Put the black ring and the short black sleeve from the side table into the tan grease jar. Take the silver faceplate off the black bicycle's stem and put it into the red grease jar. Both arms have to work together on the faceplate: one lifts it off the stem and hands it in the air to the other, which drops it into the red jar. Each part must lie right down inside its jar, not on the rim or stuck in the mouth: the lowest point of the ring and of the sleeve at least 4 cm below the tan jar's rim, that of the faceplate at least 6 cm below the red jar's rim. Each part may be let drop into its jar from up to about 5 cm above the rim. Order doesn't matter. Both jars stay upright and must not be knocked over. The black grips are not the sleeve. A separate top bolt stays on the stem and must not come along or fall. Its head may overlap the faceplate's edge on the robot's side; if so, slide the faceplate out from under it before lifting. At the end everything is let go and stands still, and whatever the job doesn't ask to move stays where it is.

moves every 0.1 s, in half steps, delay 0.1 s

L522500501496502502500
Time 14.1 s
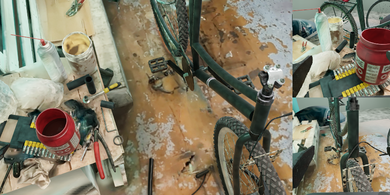C563 R585712295489522597599498512101e573722139 L394713322550529582585502448101e389730188

L547502502495504507500
L569500503493508509489
L577500502493508509489e467474494
L579498504493508509491e459468495
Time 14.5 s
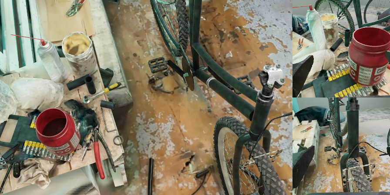C563 R585712295489522597599498512101e573722139 L402713323550535579584503446095e387729189

L554506497493506507500
L554502499495506507492
L565502502493506509492e437440500
L581498502491510509494e407402500
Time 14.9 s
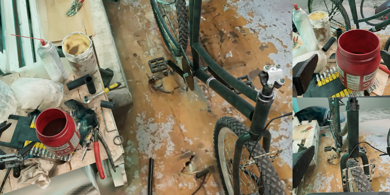C563 R585712295489522597599498512101e573722139 L414712324551540576582504443086e381724189

L554512495491508509500
L552512495493508509492
L565506502493506509492e437418528
L581504500491508511494e427398546
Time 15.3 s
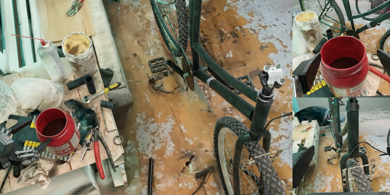C563 R585712295489522597599498512101e573722139 L425712325551547572580506440078e367709191

L552510493493508507500
L552508495493508507492
L563506502491506507492e460426564
L579502500491508511494e458408584
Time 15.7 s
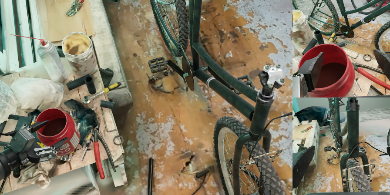C563 R585712295489522597599498512101e573722139 L437713325551553567577506436070e358695199

L550504498495506509500
L550508498495508509491
L563512504491508509492e480370591
L565510504491510511494e489336604
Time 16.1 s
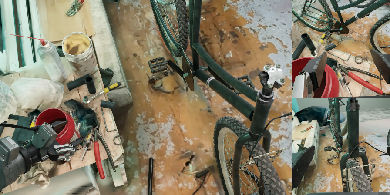C563 R585712295489522597599498512101e573722139 L449713326551559562574507433062e352678214

L559526504488510516491
L559538506486510516492
L541530507490508513494e551358594
L532542510488508514500e564376589
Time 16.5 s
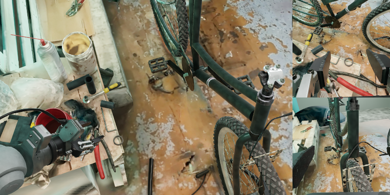C563 R585712295489522597599498512101e573722139 L463717327550568553568507427052e355646237

L528556515486510520500
L522544513490508513500
L516548512489510511500
L510562515486510514500
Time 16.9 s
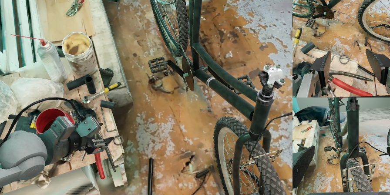C563 R585712295489522597599498512101e573722139 L468725329546577544563507422051e368629253

L508562517486510516500
L502564518486510516500
L498570516486510516500
L496568517488508514500
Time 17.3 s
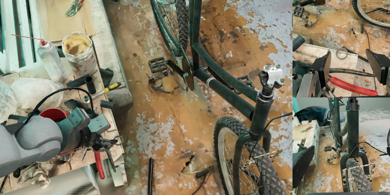C563 R585712295489522597599498512101e573722139 L470737332540586532555505417051e379625265

L496546513491506509500
L498538512493504509500e547490534
L498538512493504509500e551490534
L497536508493506509500
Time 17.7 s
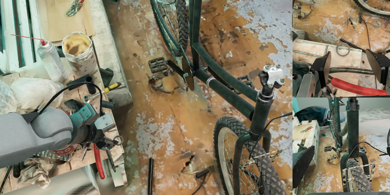C563 R585712295489522597599498512101e573722139 L470747334536590524551503414051e388625274

L495530509495504507500
L497524506497502504500
L497520504497502504500
L498518502497502504500e530494514
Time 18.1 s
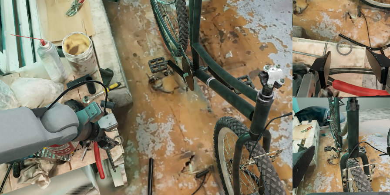C563 R585712295489522597599498512101e573722139 L470752335532592520549502413051e394625278

L499516504496502502500e532492514
L497516504497502504500
L497514508497502504500
L500510502
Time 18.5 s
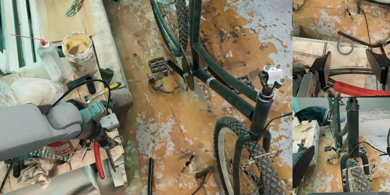C563 R585712295489522597599498512101e573722139 L470755336530594517547501412051e399624281

L498504502
hold
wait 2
L500506502
L501512504
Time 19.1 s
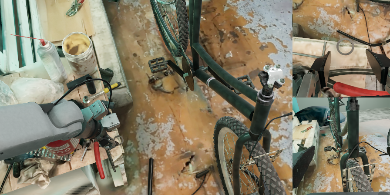C563 R585712295489522597599498512101e573722139 L469756336530594516547501412051e400625282

L501514504
L502508504
L502508504
L503512506
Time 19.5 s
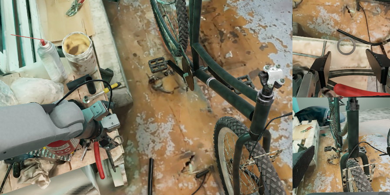C563 R585712295489522597599498512101e573722139 L469758337529594516547500412051e401626283

L503514506
L502508504e511498505
L503508506e513498504
L501510506
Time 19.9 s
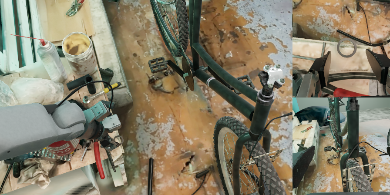C563 R585712295489522597599498512101e573722139 L470761337530594516547500412051e403628284

L502512504
L504512501
L506512503
L505510505
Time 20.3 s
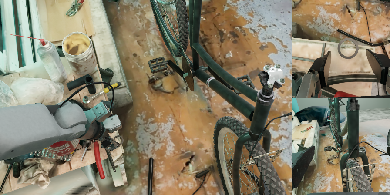C563 R585712295489522597599498512101e573722139 L470763338529594516547500412051e404629285

L507510505
L507512505
L506510503
L504508503
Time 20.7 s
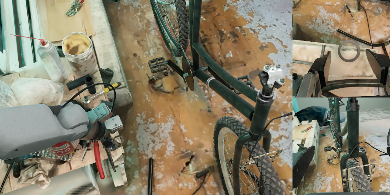C563 R585712295489522597599498512101e573722139 L471765338529594516547500412051e405630286

L502506504
L502506504
L502506502
L502508502
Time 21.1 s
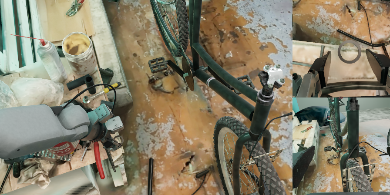C563 R585712295489522597599498512101e573722139 L471767339529594516547500412051e406631287

L502508502
L500500500
L500500500
hold
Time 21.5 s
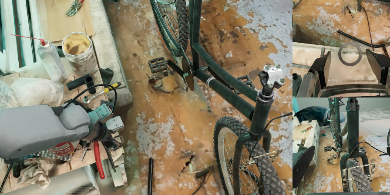C563 R585712295489522597599498512101e573722139 L472767339530594516547501412051e406632287

hold
L500500500500500500469
L500500500500500500469
L498502500500500500478
L496502501500500500486
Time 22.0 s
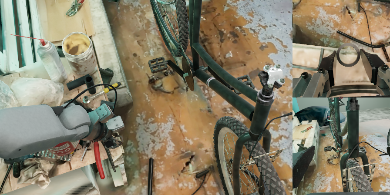C563 R585712295489522597599498512101e573722139 L472767339530594516547500412035e406632287

L498502500500500500486
L498502500500500500486
L494484499
L489464495
L486436500502496500490
L486420502504494499490
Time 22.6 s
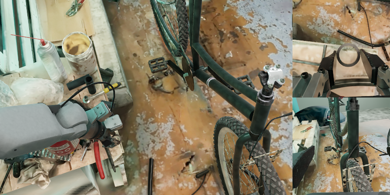C563 R585712295489522597599498512101e573722139 L470763339530594516547500412035e404629285

L486424518508484497490
L486432530509478495490
L487442536511474493490
L490444544513468492490
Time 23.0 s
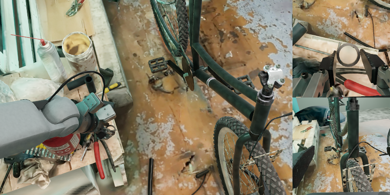C563 R585712295489522597599498512101e573722139 L466749343528593525558504419035e398622279

L490446546513468494490
L492446547513470494490e494482485
L490448550513468492490e496484486
L485450552513468492490
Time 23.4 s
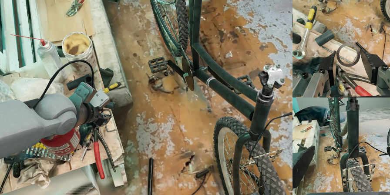C563 R585712295489522597599498512101e573722139 L464739352524588540577508436035e395619275

L485454554513468494490
L483454559515468494490
L482458563515468494490
L478462563513470494490
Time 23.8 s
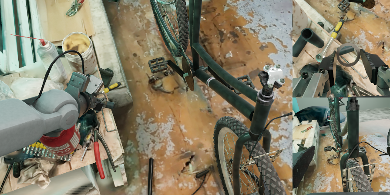C563 R585712295489522597599498512101e573722139 L460731363516583553590510457035e395618274

L487476542507482495490
L486480544507482495490
L477478557511474494490
L482480551510478497490
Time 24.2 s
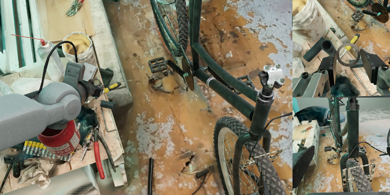C563 R585712295489522597599498512101e573722139 L456726373509579561596509474035e396619276

L480486551508480497490
L476484562509478495490e509524519
L475486558509478495490e504526518
L475488558509478495490
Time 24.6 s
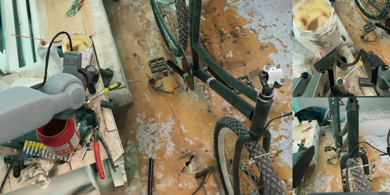C563 R585712295489522597599498512101e573722139 L452724384501575567599508490035e399622279

L472488564509476495490
L472486562510478497490
L472486564510478497490e511536523
L470488564509476495490e509544525
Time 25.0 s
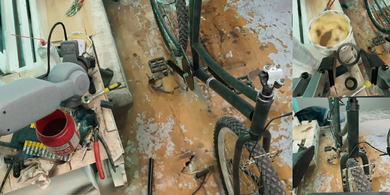C563 R585712295489522597599498512101e573722139 L447722395492570570600506506035e402627283

L475490560509478495490
L485494536506488497490
L490498530504494498490
L486502532e497532510
